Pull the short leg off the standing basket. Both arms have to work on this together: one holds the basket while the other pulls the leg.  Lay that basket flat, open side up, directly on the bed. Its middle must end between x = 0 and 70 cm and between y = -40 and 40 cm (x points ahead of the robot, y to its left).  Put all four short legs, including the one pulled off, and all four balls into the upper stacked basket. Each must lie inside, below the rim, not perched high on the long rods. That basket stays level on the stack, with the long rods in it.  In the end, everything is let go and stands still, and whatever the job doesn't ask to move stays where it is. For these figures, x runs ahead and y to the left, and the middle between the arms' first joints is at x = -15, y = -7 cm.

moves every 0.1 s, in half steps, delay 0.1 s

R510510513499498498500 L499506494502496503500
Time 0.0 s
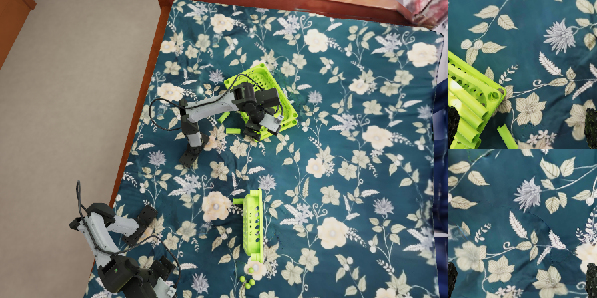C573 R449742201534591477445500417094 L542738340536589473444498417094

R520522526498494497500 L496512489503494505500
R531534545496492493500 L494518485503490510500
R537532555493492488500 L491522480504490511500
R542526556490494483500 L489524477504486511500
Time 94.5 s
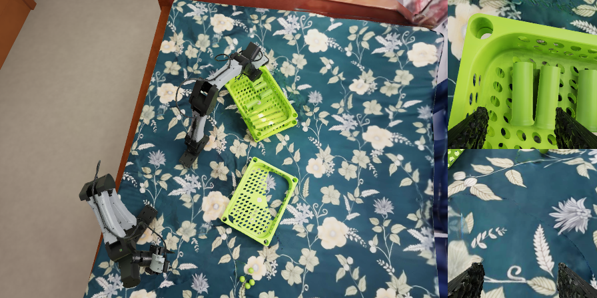C573 R445780213575565486482500402055 L544775435546584529557497418052

L499454505507498496500
L499456505507498496500
L499456505507498496500
L499456505507498496500
L498456508507498496500
L500456507507498496500
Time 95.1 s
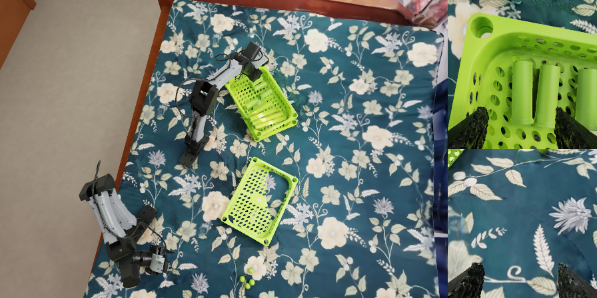C573 R445780213575565486482500402055 L544774435546584528557497418052

L500460507507498496500
L496470505505498497500
L495472503505498497500
L496470505505498497500
L496472505505498497500
L496470505505498497500
L496470505505498497500
L496470505505498497500
L496470505505498497500
L495472503505498497500
L498472504505498497500
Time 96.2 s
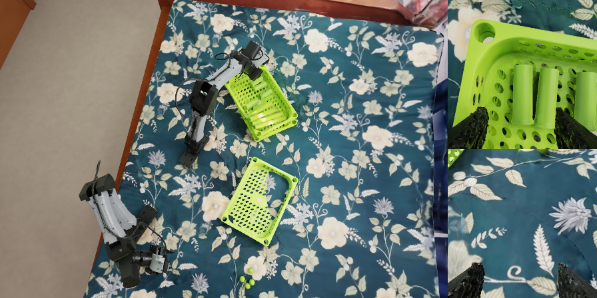C573 R445780213575565486482500402055 L545772435546584529557497418052

L498478504
L498486504
L498490504
L499492503
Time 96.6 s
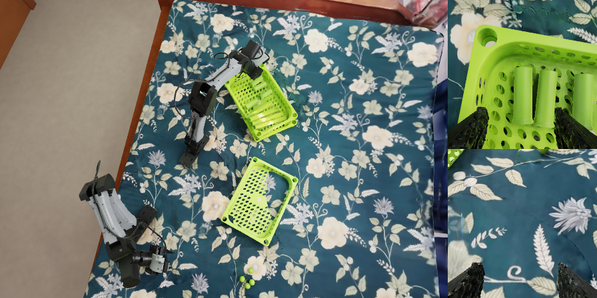C573 R445780213575565486482500402055 L545770435547583530557498418052

L503492498
L517494490502502499500
L539496472502508499500
L568500451502516499500
L595504425502524499500
L615510407502528499500
L626520387500532500500
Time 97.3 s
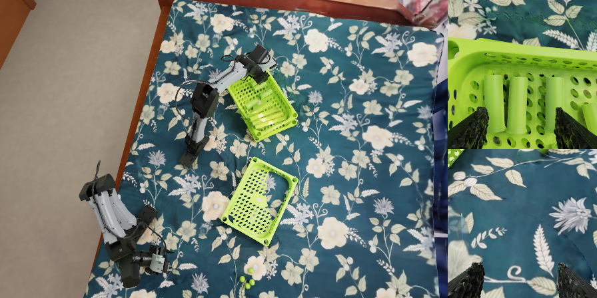C573 R445780213575565486482500402055 L555769426550582526548498412052

L635532367498536501500
L640546343498540501500
L639554318498542504500
L634556294499546503500
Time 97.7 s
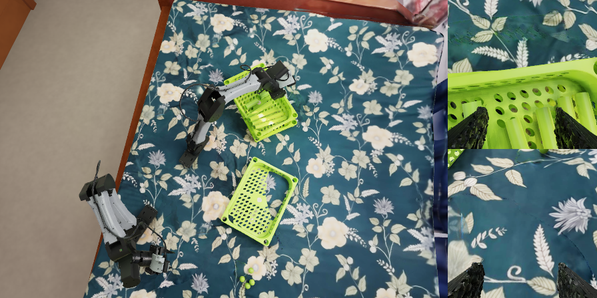C573 R445780213575565486482500402055 L575770400555582513526498404052

L625552271500548500500
L607552249502548499500
L586552231501550497500
L562554215501552497500
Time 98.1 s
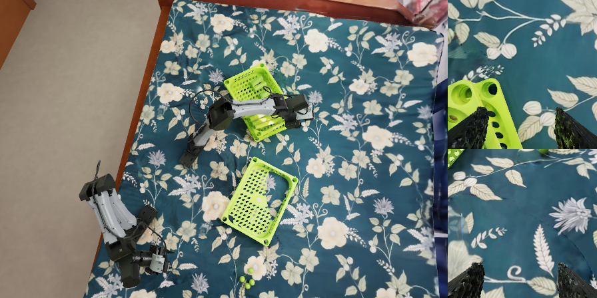C573 R445780213575565486482500402055 L592775359556583496495498400052

L535556205499552498500
L507558201499552498500
L503548303500532500500
L482548304502530499500
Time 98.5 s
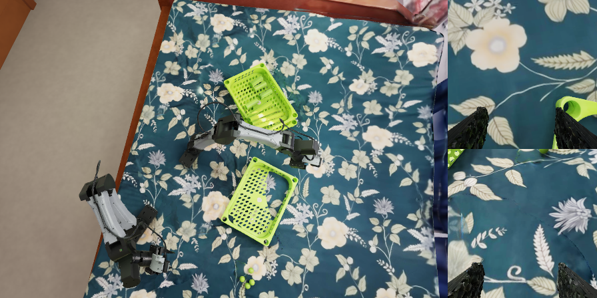C573 R445780213575565486482500402055 L594781308551583477462498408052

L461550291501534497500
L428556248501542497500
L438554300500534500500
L419554304500534500500
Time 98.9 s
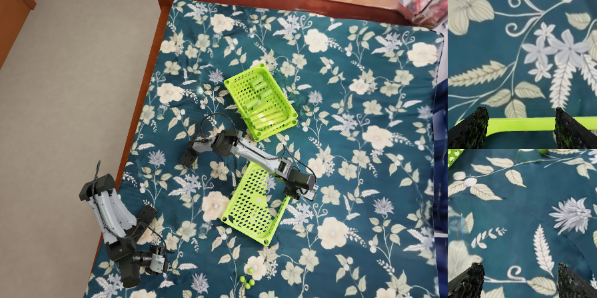C573 R445780213575565486482500402055 L584784273545583467442499418052

L407552318500532500500
L382554303499536498500
L349560287499542498500
L335562302500542500500
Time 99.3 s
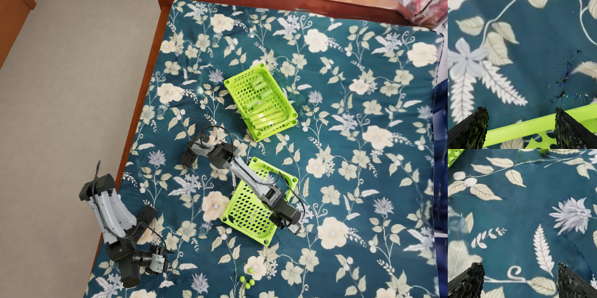C573 R445780213575565486482500402055 L565788242537583457426498433052

L349560338499536498500
L372554373499528498500
L392550399499522498500
L411546420499516498500
